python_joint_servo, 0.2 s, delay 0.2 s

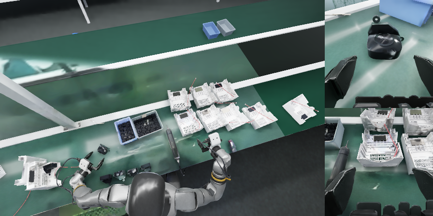R joints -13 -50 -31 -20 17 72 59, 299 -266 173, 71 34 -61, 40 -92 -4, 82. L joints 14 67 -35 52 -97 -47 -69, 174 366 29, 87 -35 -35, -37 -93 1, 80. Camera 67 -24 1031, 42 1 -91, 7 -100 2
right.servo_j([-0.235, -0.878, -0.537, -0.355, 0.304, 1.260, 1.023])
right.gripper.move(0.082)
left.servo_j([0.246, 1.168, -0.615, 0.913, -1.688, -0.826, -1.202])
left.gripper.move(0.080)

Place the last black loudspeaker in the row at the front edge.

left.servo_j([0.225, 1.375, -0.738, 0.639, -1.547, -0.714, -0.868])
left.gripper.move(0.082)
